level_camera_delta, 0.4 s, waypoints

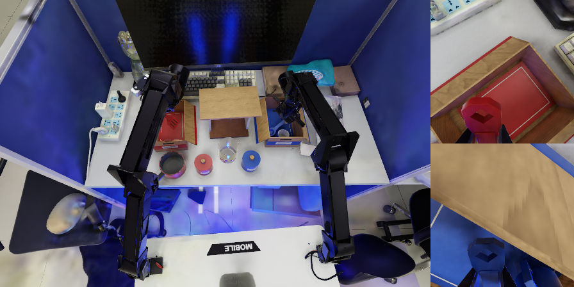R 281 782 490, 10 99 6, 55 0 -83, 16. L -214 635 451, -47 82 34, 56 -3 83, 17. Camera 833, -1 90 44, 100 2 0

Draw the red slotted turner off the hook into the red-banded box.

R500497500500500500514 L497551503500500500483
